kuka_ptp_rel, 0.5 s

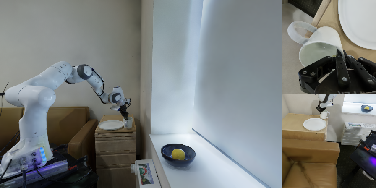R joints 22 56 -15 -81 10 150 20, 781 118 278, 28 -6 -96, 24 97 1, 8. Camera -190 -855 713, 77 62 -13, 63 -78 1

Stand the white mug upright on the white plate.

PTP_REL {A1 9.52, A2 -2.56, A3 -2.29, A4 -2.16, A5 -1.13, A6 -1.92, A7 8.41}
GRIP(0.0)
